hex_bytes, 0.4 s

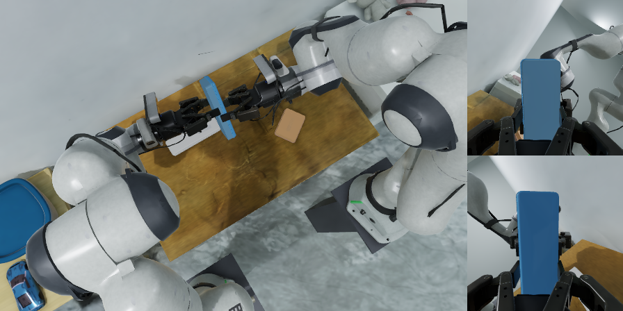R -33 895 338, -93 12 -35, -23 56 80, 58. L -52 873 347, 92 -12 36, 24 -56 -79, 59. Camera 1103, 0 97 23, 100 0 0

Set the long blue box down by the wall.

8008008008167EF7FCCC67FD8038027FE7FD808010
